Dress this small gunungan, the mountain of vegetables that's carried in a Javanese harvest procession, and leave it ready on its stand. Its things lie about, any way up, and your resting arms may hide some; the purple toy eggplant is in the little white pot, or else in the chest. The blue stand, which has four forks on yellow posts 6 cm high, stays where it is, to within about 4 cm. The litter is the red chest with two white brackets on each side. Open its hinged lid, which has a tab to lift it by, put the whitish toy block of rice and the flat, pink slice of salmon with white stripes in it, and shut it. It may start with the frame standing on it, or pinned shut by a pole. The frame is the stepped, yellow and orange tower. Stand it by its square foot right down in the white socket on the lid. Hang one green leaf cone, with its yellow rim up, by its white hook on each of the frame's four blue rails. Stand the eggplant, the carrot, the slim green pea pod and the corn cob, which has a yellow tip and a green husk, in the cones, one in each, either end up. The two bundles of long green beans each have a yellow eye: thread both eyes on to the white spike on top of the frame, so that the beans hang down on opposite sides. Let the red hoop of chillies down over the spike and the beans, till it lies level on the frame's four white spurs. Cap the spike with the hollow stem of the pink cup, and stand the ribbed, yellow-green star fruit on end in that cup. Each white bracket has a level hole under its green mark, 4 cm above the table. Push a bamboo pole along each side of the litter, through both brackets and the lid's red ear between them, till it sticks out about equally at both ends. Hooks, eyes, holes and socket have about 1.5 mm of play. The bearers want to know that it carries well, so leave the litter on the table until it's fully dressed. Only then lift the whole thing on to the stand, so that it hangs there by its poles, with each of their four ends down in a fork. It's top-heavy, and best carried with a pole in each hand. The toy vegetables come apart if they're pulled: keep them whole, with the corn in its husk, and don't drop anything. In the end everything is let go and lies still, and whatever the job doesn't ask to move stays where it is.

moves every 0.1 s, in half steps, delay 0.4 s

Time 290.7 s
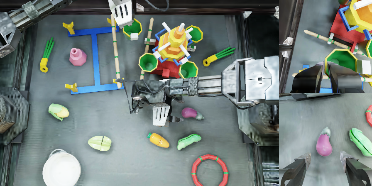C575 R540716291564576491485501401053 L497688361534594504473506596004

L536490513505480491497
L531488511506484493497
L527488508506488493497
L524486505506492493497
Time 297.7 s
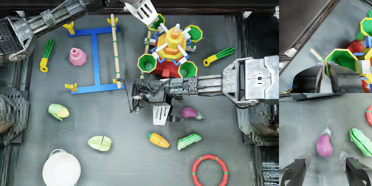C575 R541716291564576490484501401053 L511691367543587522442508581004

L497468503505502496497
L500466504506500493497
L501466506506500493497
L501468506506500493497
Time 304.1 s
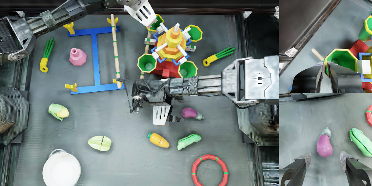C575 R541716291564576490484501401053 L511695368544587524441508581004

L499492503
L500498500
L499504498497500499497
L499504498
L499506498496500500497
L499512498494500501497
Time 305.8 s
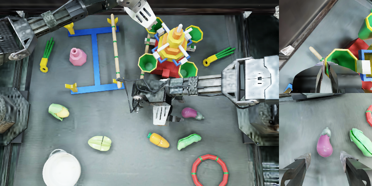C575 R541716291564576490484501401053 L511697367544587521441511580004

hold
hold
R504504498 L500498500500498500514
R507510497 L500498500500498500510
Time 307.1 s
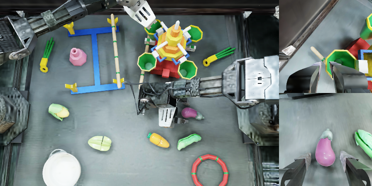C575 R547724290564576490483501401053 L510697368543588521441511580013

L488464492
L490466491
L490470491
L493476494
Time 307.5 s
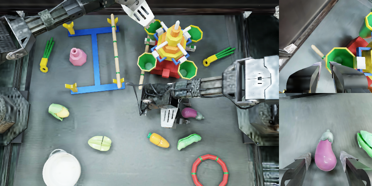C575 R548725290564576490483501401053 L508695367543588520441511580013

L495474493
L492474492
L492472492
L492474492
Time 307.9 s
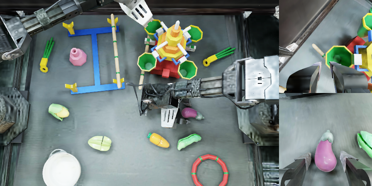C575 R548725290565575490483501401053 L507692366543588520441511580013

L495480493
L496482495
L498482494
L498482494
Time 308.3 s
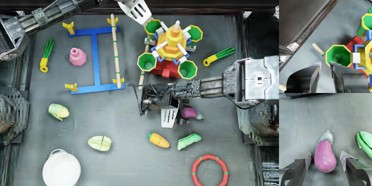C575 R548725290565576490483501401053 L506691366543588520441511580013

L498482496
L498482496
L498482496
L498482496
L498482496
L498486496
L498492496
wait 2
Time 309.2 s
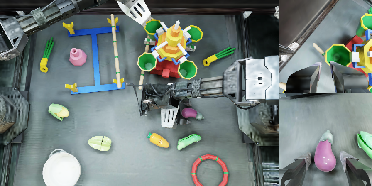C575 R548725290564576490483501401053 L506689366543588520441511580013

hold
R500502500500500500460
R500502500500500500460
R500500500500500500461
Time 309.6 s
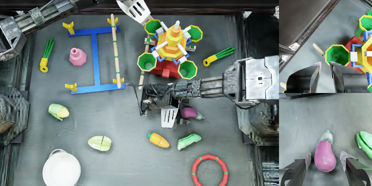C575 R548725290564576490483501401053 L506688366544587521441511580013

R500500500501500502466
R500500500500500500466
R500500500500498500466
hold
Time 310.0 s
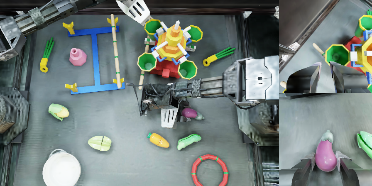C575 R548725290564576490483501401035 L506688366544587521441511580013

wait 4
R500480500
R500460500
R498446501
R494442501
R492460501
R490480502
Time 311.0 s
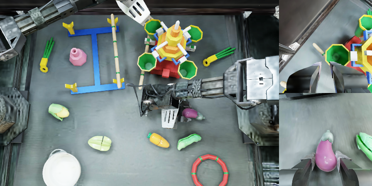C575 R549722290565575490484501401035 L506688366544588521441511580013

R490492502
R492494501
R492494501
R492496501
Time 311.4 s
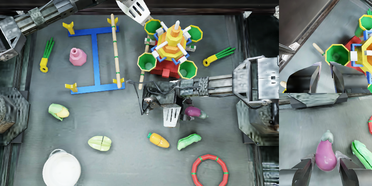C575 R549716290566575490484501401035 L506688366544588521441511580013

R492496501
R492496501
R492496501
R494498501
R496498500
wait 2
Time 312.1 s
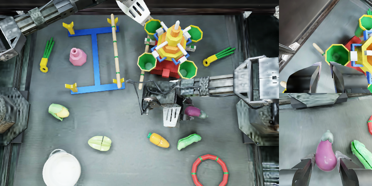C575 R549715290565575490484501401035 L506688366544588521441511580013

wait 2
R497482508494502511490 L488502472490492502537
R493462514489502520490 L475502446482486503537
R493452518484504524490 L470504426478484505523
R500454520484504524490 L468502420478484505505
R502454519486502523490 L465504417477484508500
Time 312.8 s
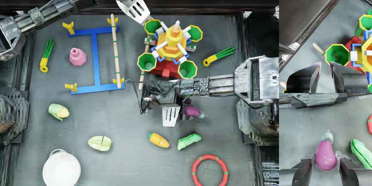C575 R548714290563577490485500401035 L505689365543588520440512579026

R503454516486502523490 L461506419477484508500
R503472512489502515490 L475506446485490504500
R506474513491502515490 L472506449485488506500
R506470513489500520490 L464506441482484510500
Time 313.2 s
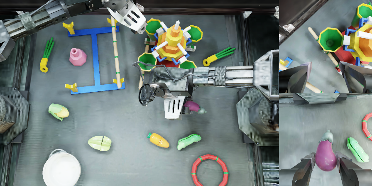C575 R546705293550585483485489402035 L499688352538591513431519569049

R505460517489500524490 L458506427481482511500
R506474513492502517490 L472504445486490508500
R506476513492500517490 L470506445486488508500
R506472513491500519490 L461504440485484511500
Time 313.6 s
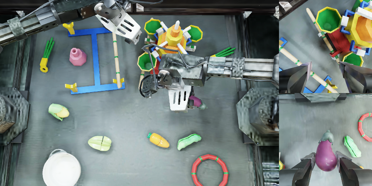C575 R546698295539589478487482403035 L493688342534594507424523560049

R505462517489500524490 L456502428484482513500
R504476514492500517490 L468504446487488510500
R504478515493500518490 L468504446489486511500
R505474517492500521490 L463502440488480514500
